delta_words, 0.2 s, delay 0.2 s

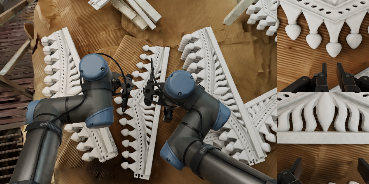R 115 909 171, 1 100 0, 16 0 99, 88. L -106 894 211, 5 100 -1, -17 0 -99, 18. Camera 950, 0 97 24, 100 0 0

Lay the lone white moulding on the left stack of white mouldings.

R left 3 down 7 near 1 tipaway 0 L right 1 down 8 near 2 tipaway 0 open 1
